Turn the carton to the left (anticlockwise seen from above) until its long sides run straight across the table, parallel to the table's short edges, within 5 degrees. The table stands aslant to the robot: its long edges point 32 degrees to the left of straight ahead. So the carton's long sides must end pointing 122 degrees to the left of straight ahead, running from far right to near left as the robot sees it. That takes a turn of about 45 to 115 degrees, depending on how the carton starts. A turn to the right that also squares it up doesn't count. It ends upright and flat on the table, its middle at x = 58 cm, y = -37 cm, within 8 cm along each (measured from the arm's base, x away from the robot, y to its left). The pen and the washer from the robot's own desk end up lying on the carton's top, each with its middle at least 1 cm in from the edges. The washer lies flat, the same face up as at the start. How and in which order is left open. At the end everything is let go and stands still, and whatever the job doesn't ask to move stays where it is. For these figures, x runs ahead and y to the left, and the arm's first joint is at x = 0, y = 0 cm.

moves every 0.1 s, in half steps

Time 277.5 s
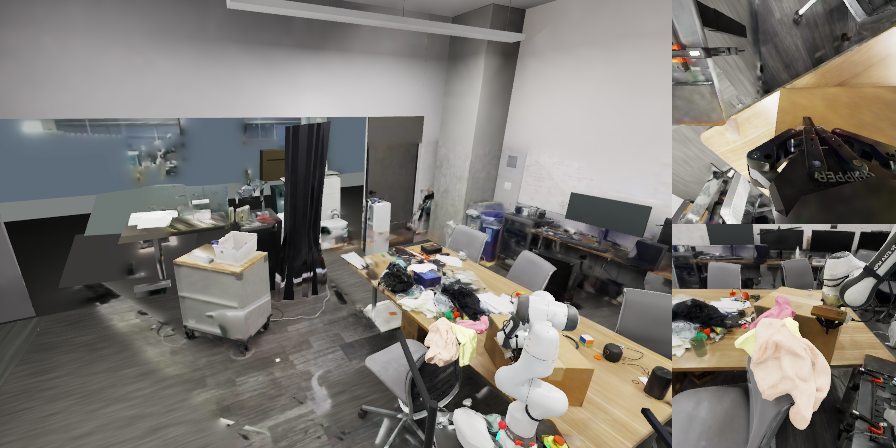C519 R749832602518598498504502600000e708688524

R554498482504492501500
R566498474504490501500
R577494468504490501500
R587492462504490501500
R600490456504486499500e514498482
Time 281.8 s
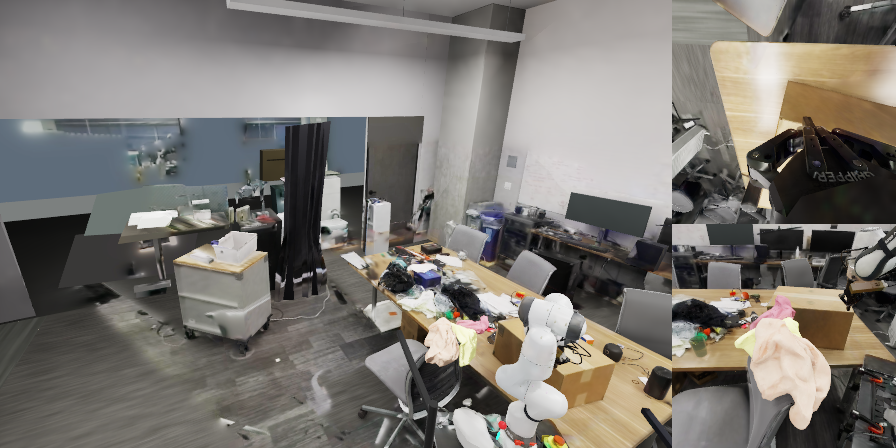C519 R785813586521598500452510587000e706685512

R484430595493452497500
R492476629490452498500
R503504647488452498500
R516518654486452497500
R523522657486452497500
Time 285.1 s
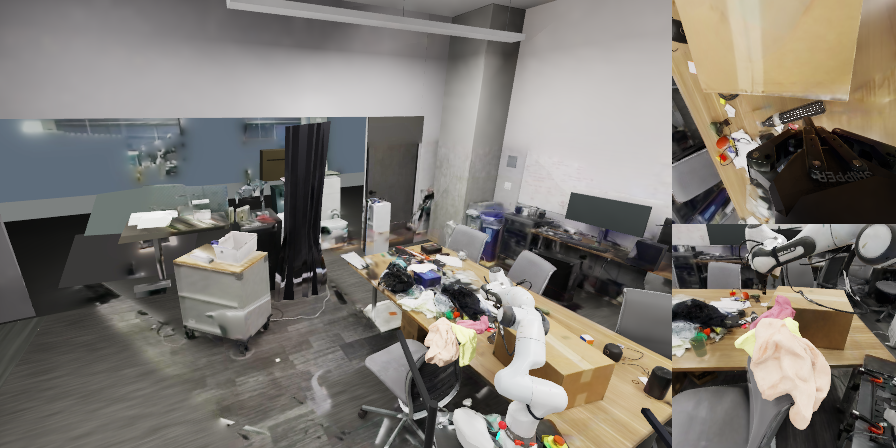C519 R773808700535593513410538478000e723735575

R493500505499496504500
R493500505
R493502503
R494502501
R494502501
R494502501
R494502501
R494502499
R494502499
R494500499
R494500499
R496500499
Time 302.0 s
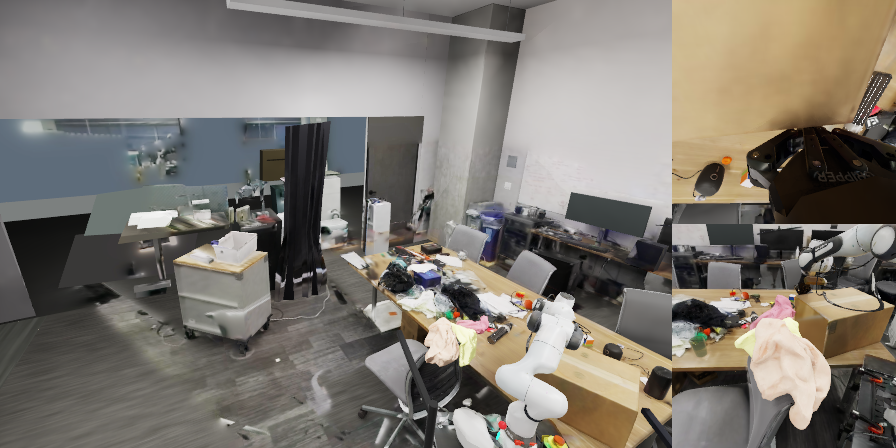C519 R825828664504597524427487567000e749735559

R395510441459488513500
R394510439461486511500
R392510437463484513500
R391508432466484516500
R390504426468484516500
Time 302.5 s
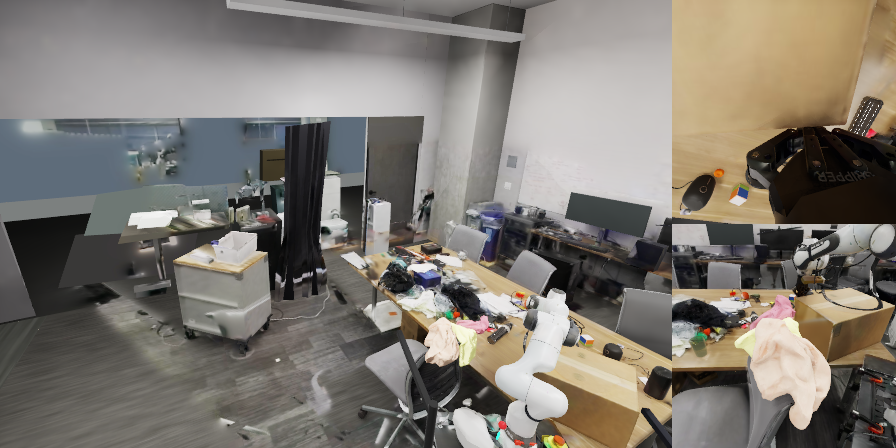C519 R815828662500599511423492563001e745733561

R388500424468482516500
R387498419468480518500
R385498417468478518500
R390496414468478518500
R397494411471478515500
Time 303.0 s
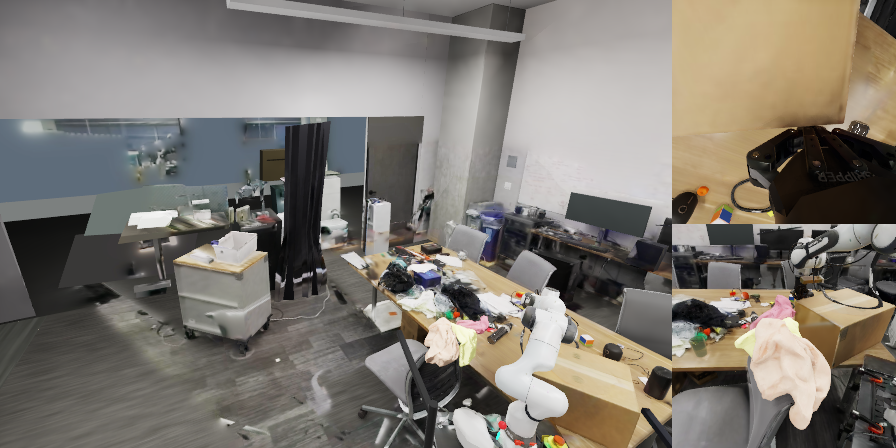C519 R803829658493600502419493559000e743729561

R401492408471476513500
R406494405473478511500
R412496404476478508500
R420494405480480506500
R433494412481484504500
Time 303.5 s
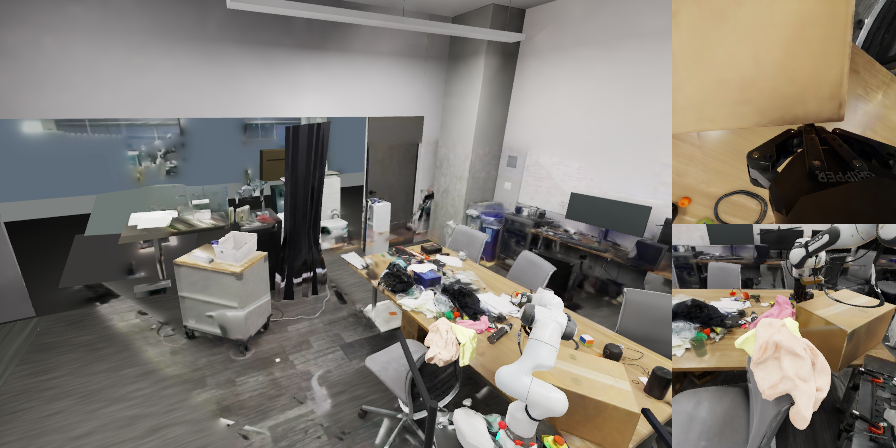C519 R792829654489599495415493552000e740724560

R441494415483486503500
R448494419485486503500
R452494422485486503500
R452494422485486501500
R451494424485486501500
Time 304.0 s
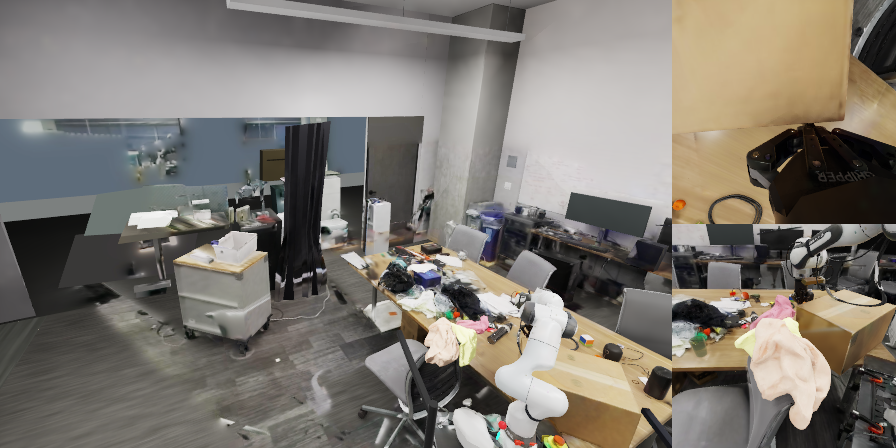C519 R788828651489599494413493550000e738720558

R451494424485486501500
R455498424485488501500
R461500427485488501500
R464500430485490501500
R468500433485490501500
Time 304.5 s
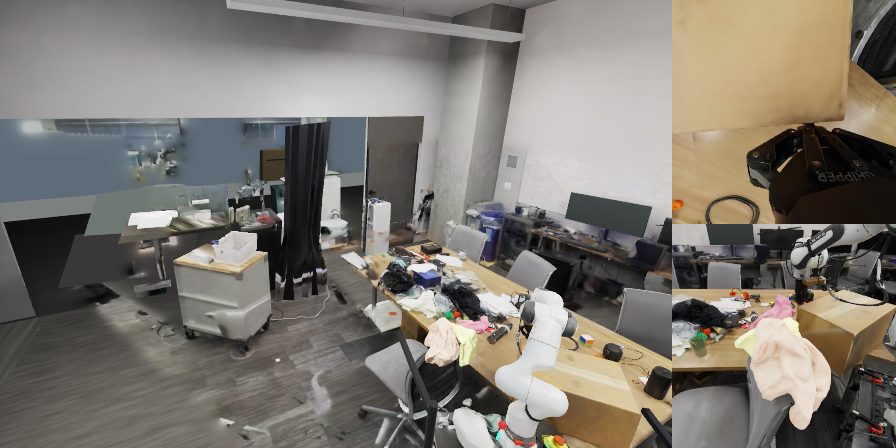C519 R786827649489599494413493548000e737718557

R470500435485490501500
R500500500500500500500
hold
hold
hold
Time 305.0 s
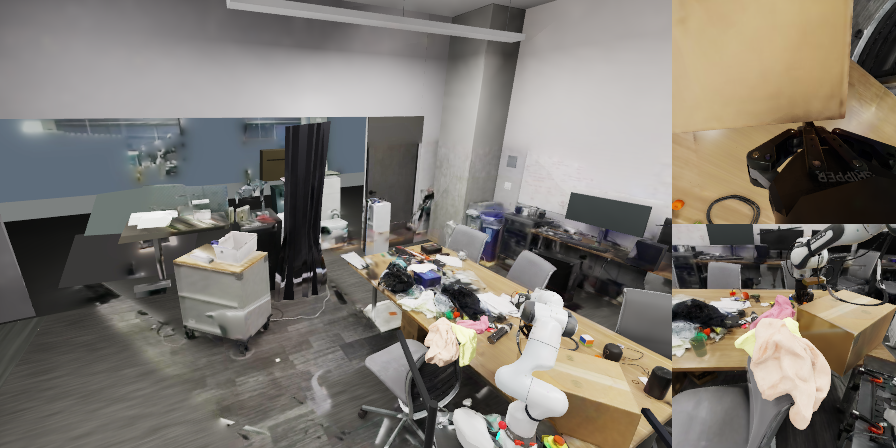C519 R786827650489599494413493549000e737718557

R496500497
R496500497
R496500497
R496500497
R496500497
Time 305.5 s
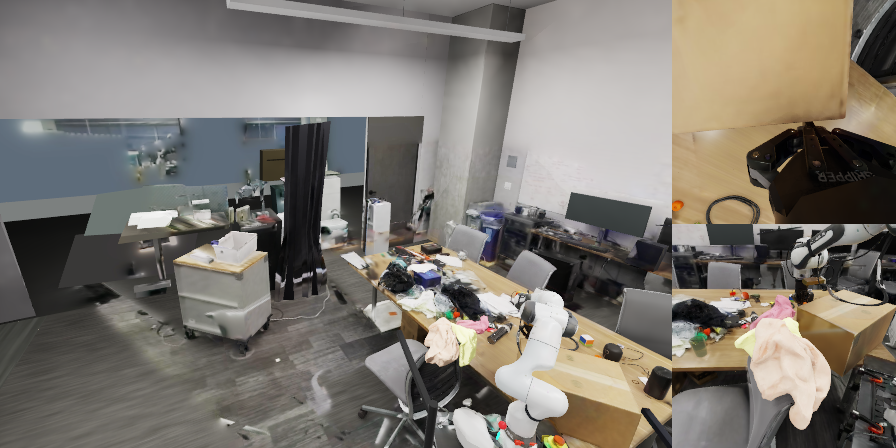C519 R786828650488599494413492549000e737718557

R496500497
R499500496
R501500494
R501500494
R499500494
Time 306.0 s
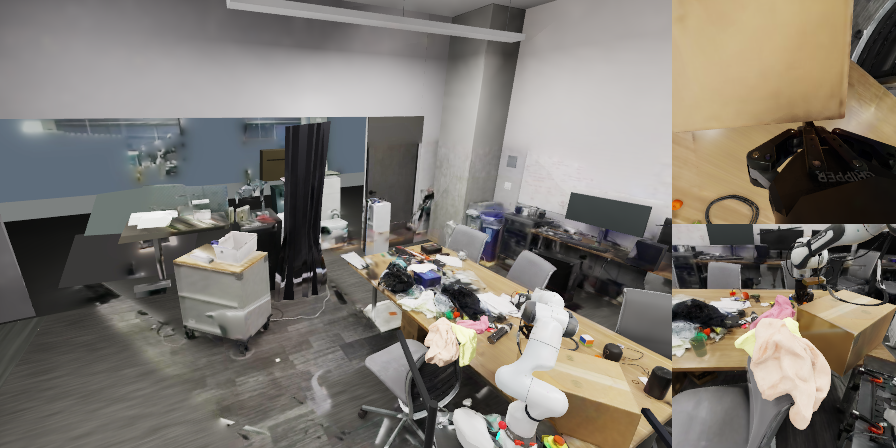C519 R786827650489599494413493548000e738718556

R499500496
R497500495
R496500497
R496500497
R497500495
R497500495
R497500495
R497500495
R497500495
R497500495
R496498497
R498498498
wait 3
R507478516
R518456536502500498500
R519412538503498496500
R518376536503498494500
R520376492503498494500
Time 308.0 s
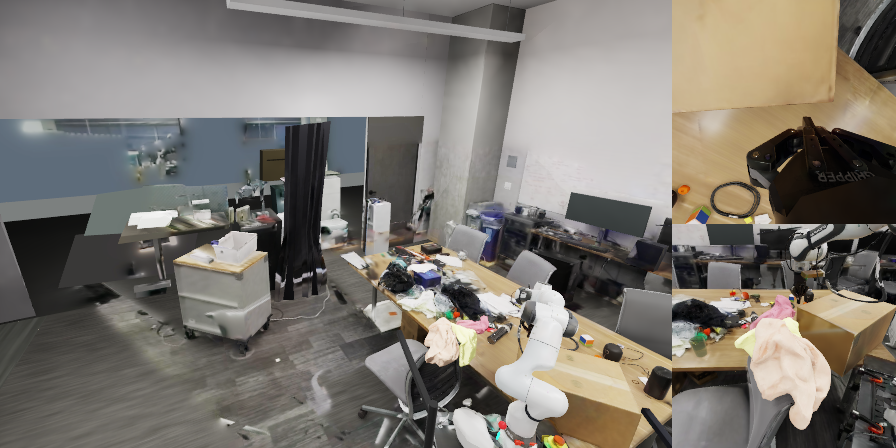C519 R789817654491599496412493548000e737717555

R524384450503498493500
R531422400503498494500
R535458360503496494500
R537484340503496494500
R533496335505496495500
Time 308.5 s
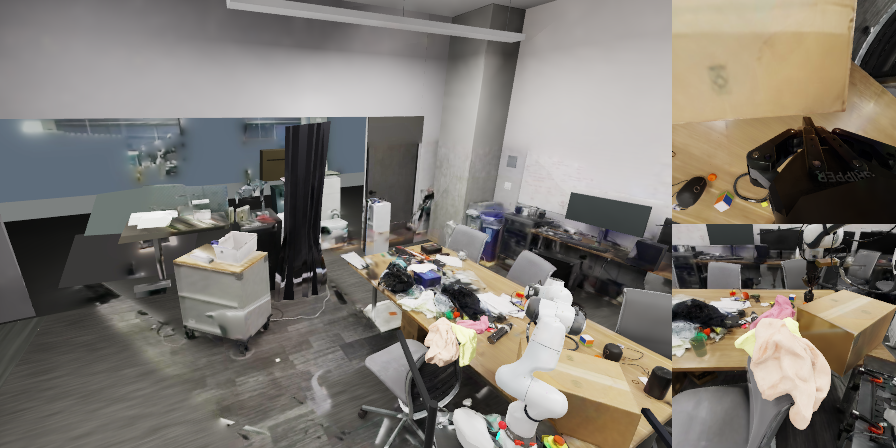C519 R797805637495600498412497548000e734705544

R529498337507496493500
R524494340509494494500
R522490343511496494500
R521488345511496496500
R523488348513496496500
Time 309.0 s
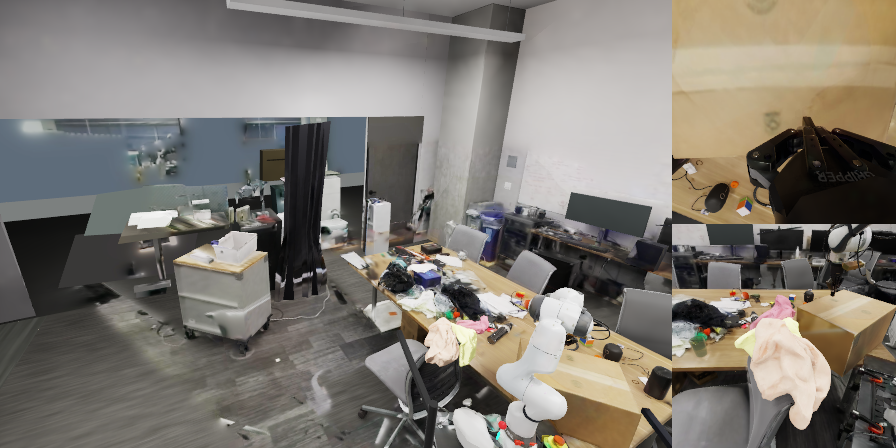C519 R806806607500600499412500547000e728695530

R524488352513496494500
R526488354513496494500
R525488356513496494500
R527488359513496494500
R531486361516498493500
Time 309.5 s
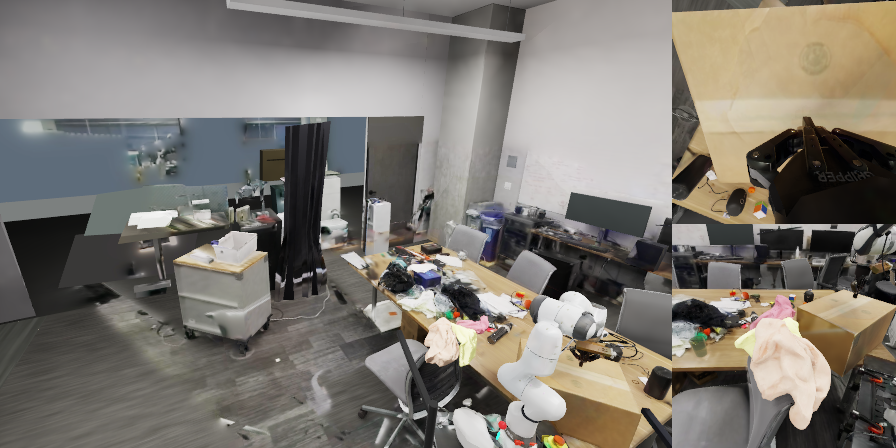C519 R813806578503600502411502546000e721689519

R532486362516498493500
R532486364516496493500
R534488364514496492500
R536488366514496490500
R538488367514496490500
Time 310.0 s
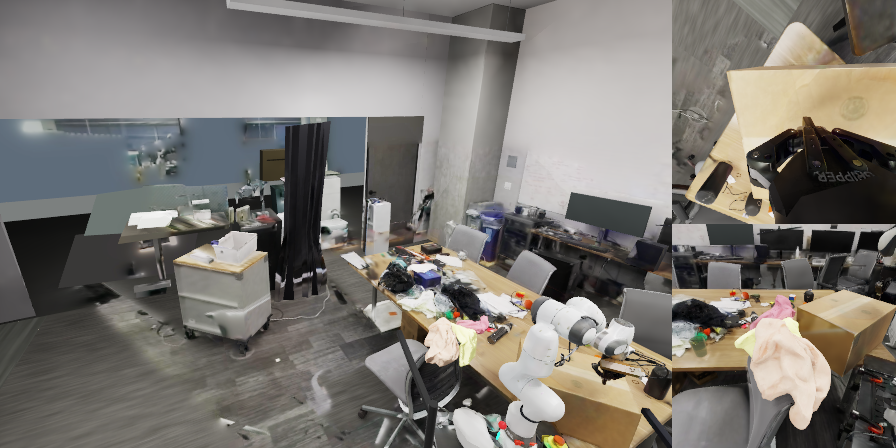C519 R820806553506600505411503545000e716687511

R540488367514498490500
R542488367514498490500
R544488368514496490500
R541510384512496490500
R537532401512496490500
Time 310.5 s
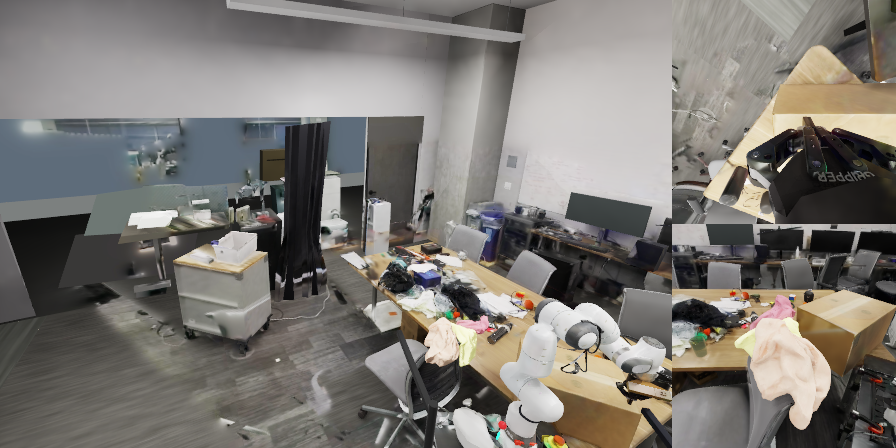C519 R827806523510599510410504544000e716687506

R530564440509498494500
R524590472507498495500
R522602494505498497500
R520604502
R520586504
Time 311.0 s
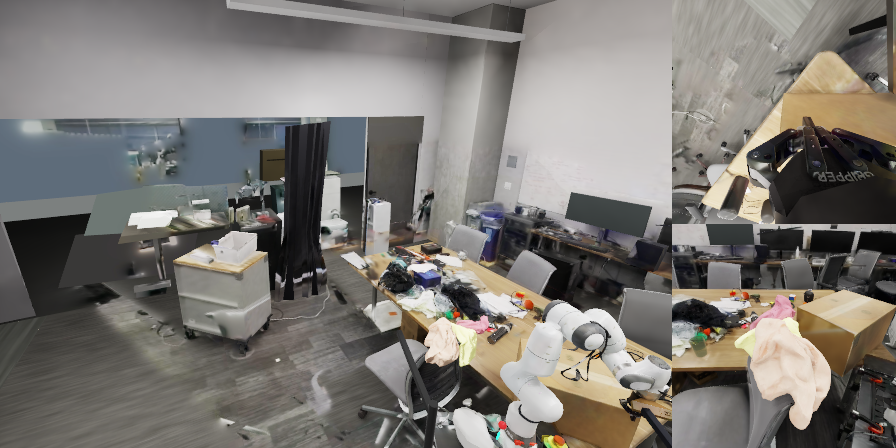C519 R828822517510599512410503544000e725689508

R520568504503500494500
R520538504503500494500
R520516502503500493500
R520500502503500493500
R520492502503500493500
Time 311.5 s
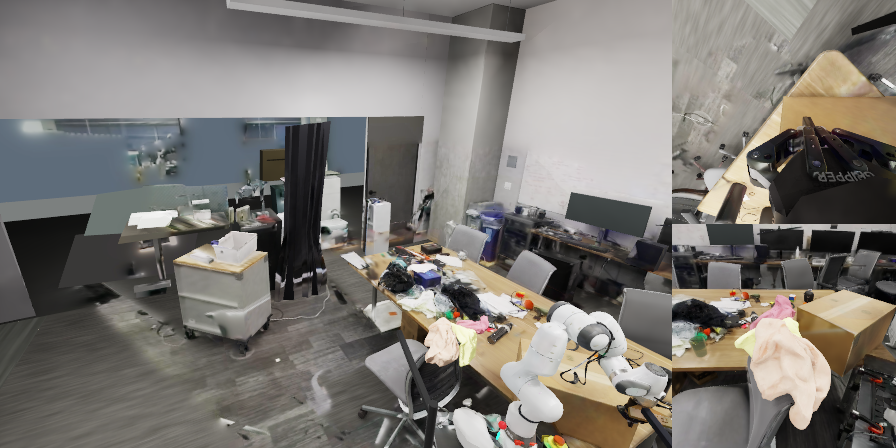C519 R828830518510599512410504544000e731692510

R518492501503500494500
R516492501503500494500
R516492501503500494500
R516492501503500494500
R516492501503500494500
R516492501503500494500
R514494503
R512496502
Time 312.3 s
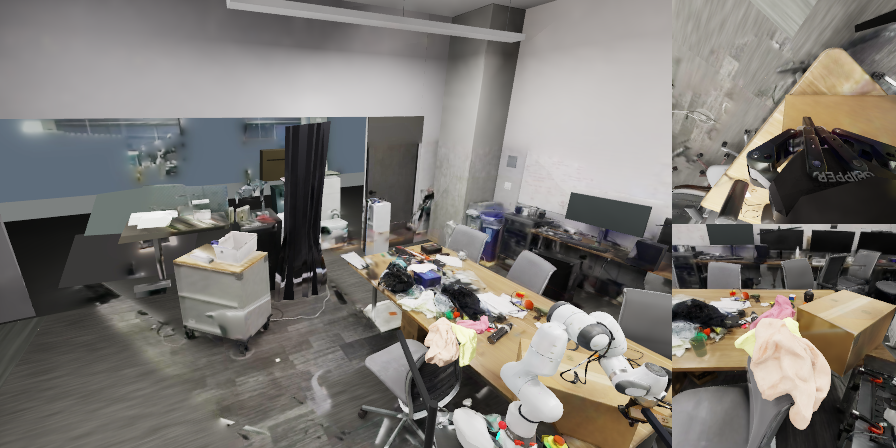C519 R829829518512599513410505544000e731692510

R508496501
R508498501
R506498501
R506498501
R506498501
R506498501
R506498501
R506498501
R506498501
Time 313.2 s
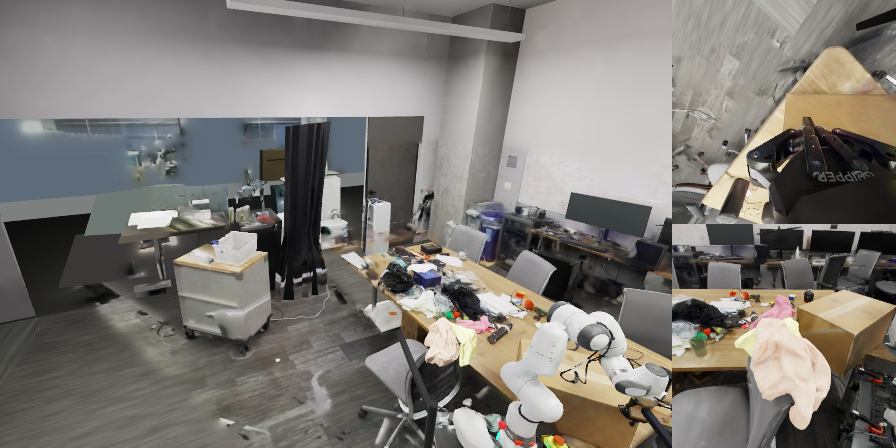C519 R830829518512598513410505544000e731692510

hold
hold
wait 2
R493504507
R485510515
R490510522
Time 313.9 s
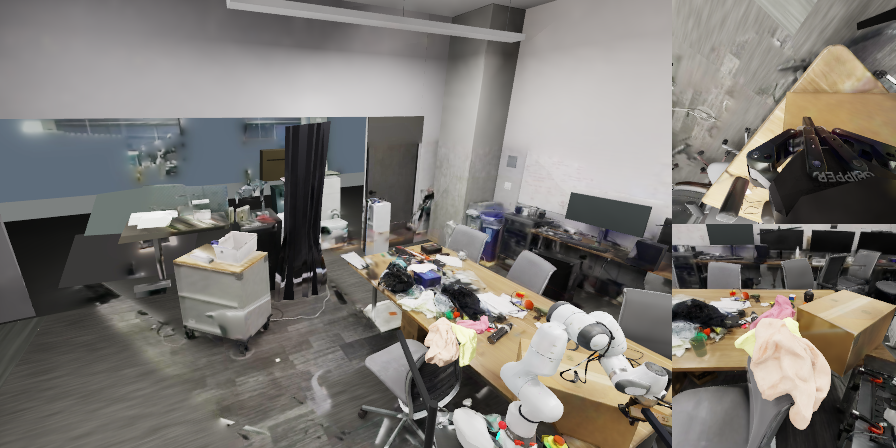C519 R830829519512598513410505543000e731692510

R493512525
R499514524
R506514523
R512512525
R519510528500506500500
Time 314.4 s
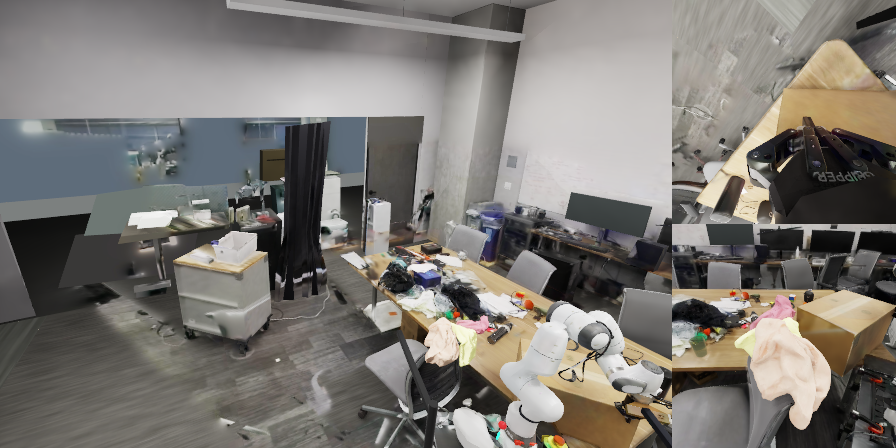C519 R830830523512598513410505542000e732693512

R525510531500506500500
R528506534
R535502541500502500500
R542498549500500500500
R548498556502496500500
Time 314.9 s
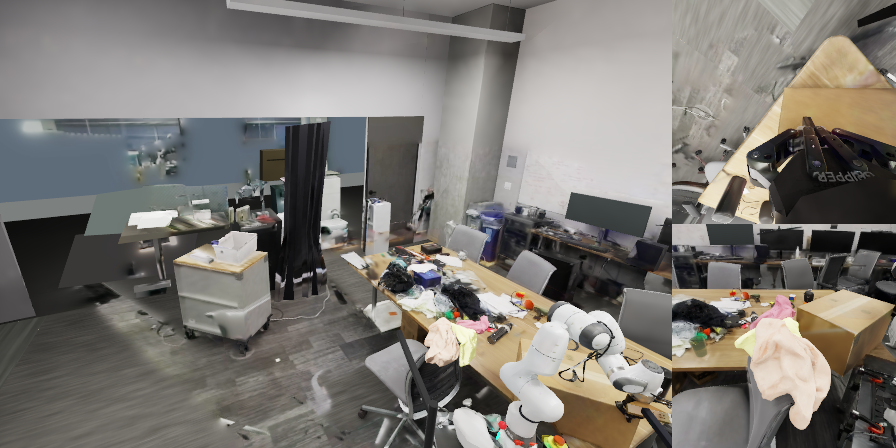C519 R832831524512598513410505543000e733693512

R551498563502494500500
R554496569502490502500
R555494576502488502500
R558494582502486502500
R559500587502484502500
